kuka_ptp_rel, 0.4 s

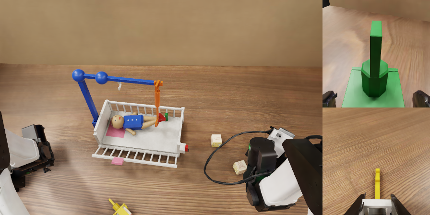R joints 7 112 23 62 39 17, 379 -313 47, 76 -55 -35, -58 -81 0, 22. L joints 26 125 50 7 -76 -69, 234 546 24, -34 91 -24, 93 36 3, 64. Camera 7 -5 703, 60 6 -80, 5 -100 -4

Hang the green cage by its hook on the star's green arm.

R: GRIP(10.3)
L: PTP_REL {A1 0.57, A2 0.33, A3 -0.15, A4 2.87, A5 0.22, A6 2.38}
L: GRIP(64.7)
